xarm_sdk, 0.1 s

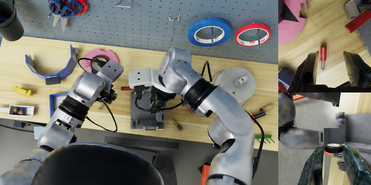R 225 -40 154, -51 24 -83, 86 13 -49, 23. L 265 96 58, 11 -17 -98, -46 -88 10, 35. Camera 105 -19 811, 23 3 -97, 14 -99 0
right.set_servo_cartesian([225.4, -40.2, 153.8, -149.2, -15.9, 89.2])
right.set_gripper_position(240)
left.set_servo_cartesian([265.3, 96.2, 57.8, 174.3, -9.8, -26.8])
left.set_gripper_position(367)

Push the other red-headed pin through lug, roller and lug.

right.set_servo_cartesian([228.5, -41.3, 156.5, -148.6, -16.2, 88.4])
right.set_gripper_position(0)
left.set_servo_cartesian([268.0, 101.4, 48.5, 179.3, -5.7, -28.1])
left.set_gripper_position(376)
